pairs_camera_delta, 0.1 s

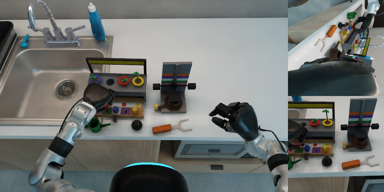R 218 65 654, -78 3 63, -48 -66 -57, 23, tips -43 70 120, -38 99 115, -61 44 48. L -141 34 764, 17 47 87, 67 -70 24, 21, tips 38 73 122, 39 99 116, 60 45 47. Camera 722, -2 -51 -86

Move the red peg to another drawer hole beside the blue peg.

R: position x=+0 y=+0 z=+0 rotation rx=+0.0 ry=-0.1 rz=+0.0 grip=+5 thumb thumb_x=+0 thumb_y=+0 thumb_z=+0 index index_x=+0 index_y=+0 index_z=+0 | L: position x=-1 y=+3 z=+0 rotation rx=+0.5 ry=+0.1 rz=-0.6 grip=-15 thumb thumb_x=+0 thumb_y=+0 thumb_z=+0 index index_x=+0 index_y=+0 index_z=+0
